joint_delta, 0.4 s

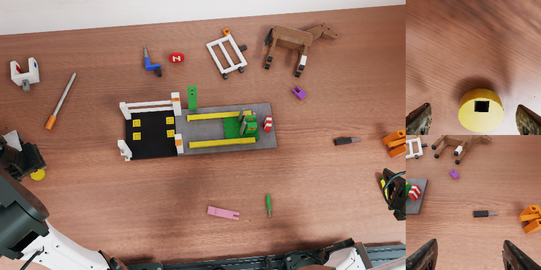R joints -77 50 52 -76 -54 -68, 166 -354 259, 83 2 -56, 2 -100 -1, 51. L joints 39 118 78 -48 0 11, 291 491 26, 1 1 -100, 47 -88 -1, 63. Camera 49 61 910, 33 -4 -94, -8 -100 1

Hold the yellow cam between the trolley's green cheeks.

R500500500500500500499 L500504478515504499487
